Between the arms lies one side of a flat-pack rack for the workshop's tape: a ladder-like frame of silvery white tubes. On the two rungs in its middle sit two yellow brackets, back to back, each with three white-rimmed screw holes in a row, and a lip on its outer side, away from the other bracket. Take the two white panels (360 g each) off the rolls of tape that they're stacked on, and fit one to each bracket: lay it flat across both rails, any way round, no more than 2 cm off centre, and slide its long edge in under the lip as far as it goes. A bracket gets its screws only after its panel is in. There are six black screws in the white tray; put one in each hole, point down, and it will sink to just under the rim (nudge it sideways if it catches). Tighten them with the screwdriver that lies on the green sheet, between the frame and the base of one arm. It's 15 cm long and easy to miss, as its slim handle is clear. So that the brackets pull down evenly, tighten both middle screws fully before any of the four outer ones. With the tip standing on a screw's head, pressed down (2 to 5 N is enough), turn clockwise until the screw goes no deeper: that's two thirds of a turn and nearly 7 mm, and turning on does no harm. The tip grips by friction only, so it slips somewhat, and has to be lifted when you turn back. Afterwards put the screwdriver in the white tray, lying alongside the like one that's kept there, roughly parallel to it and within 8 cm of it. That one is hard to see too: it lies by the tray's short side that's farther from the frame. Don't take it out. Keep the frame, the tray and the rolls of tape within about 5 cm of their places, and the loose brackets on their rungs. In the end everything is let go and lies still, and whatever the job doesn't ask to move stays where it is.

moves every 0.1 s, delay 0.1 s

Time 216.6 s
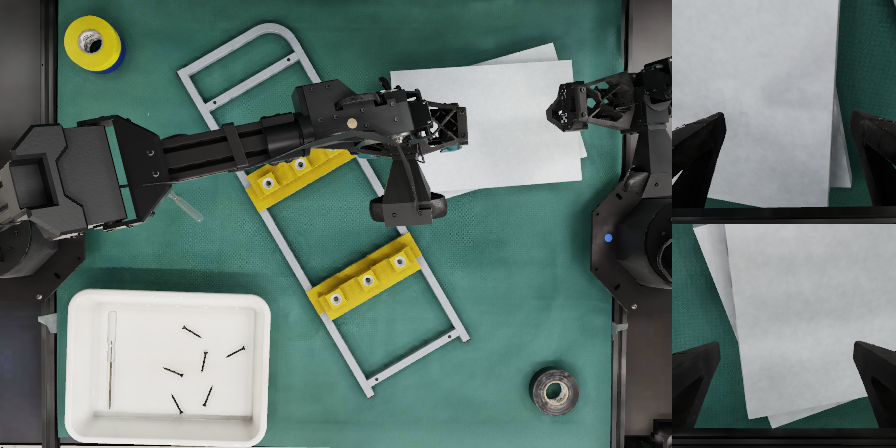C592 R588701286473596500404473494070 L533704279525597502404525492070

L502482503501499497500
L502484501501500497500
L502489500
L501494500
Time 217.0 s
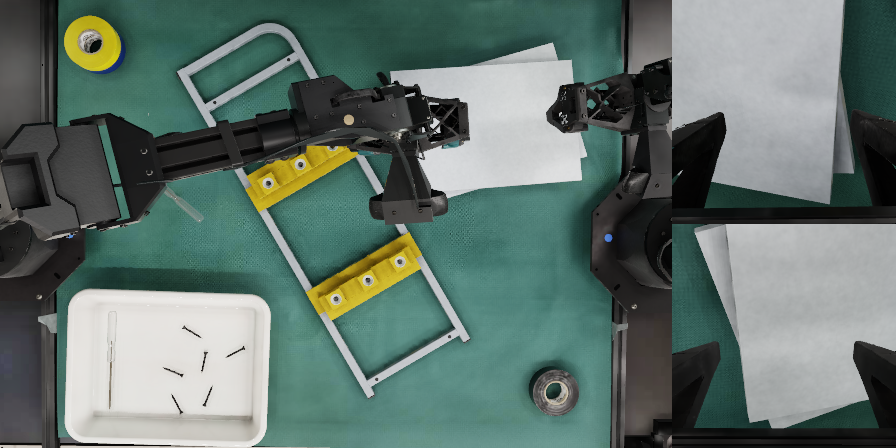C592 R588702285473596499404473494070 L533700280527596503404527491070

hold
hold
hold
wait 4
R498507500 L502505500
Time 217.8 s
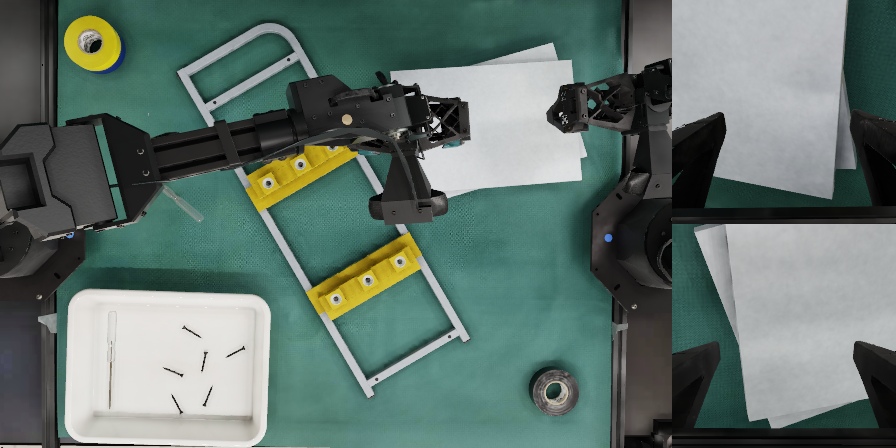C592 R588701285473596500404473494070 L533700280528596503404528491070

R497512500 L502510502
R496515500 L502514502
R496510498 L500515502
R496508498499499499500 L500517501
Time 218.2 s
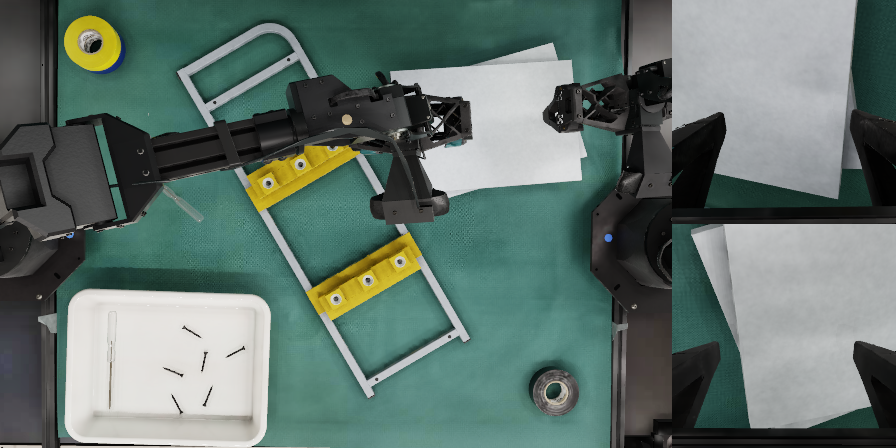C592 R588705286473596500404473495070 L534699280530595504405530492070

R497508498 L499520502
R497510498 L499522501499499503500
R497510499 L499524501499499503500
R496509498 L499525501499499503500
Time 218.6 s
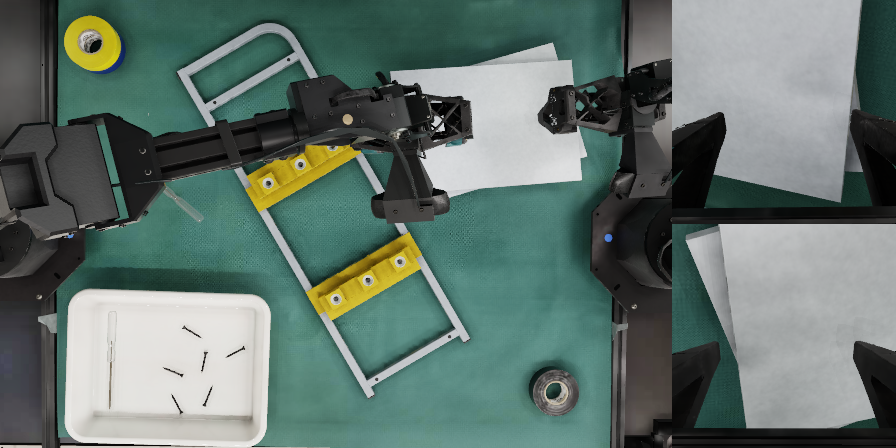C592 R587707286473596499404473495070 L535701281530595504405530491070

R497508498 L499522501499499503500
R498505498 L498520500499499503500
R499503498 L498518500
R499502498 L498516501
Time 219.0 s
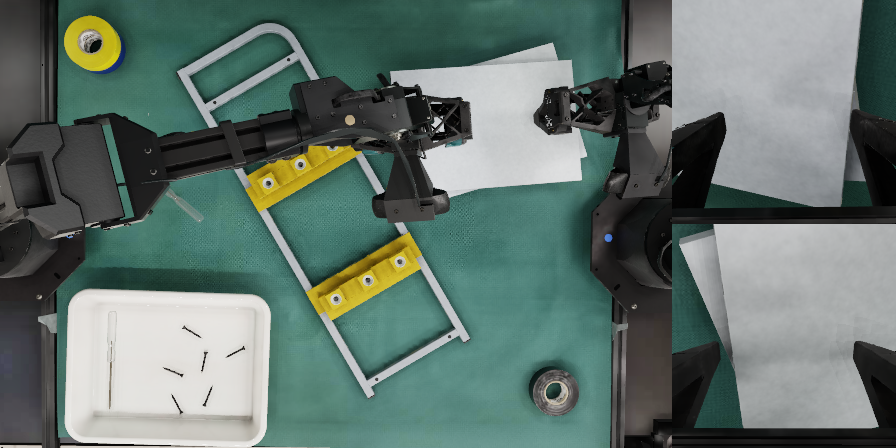C592 R587709286473596499404473495070 L535703281530595504405530491070

R499502498 L498516500
R499501498 L498516501
R499501498 L498511500
R499501499 L499506500
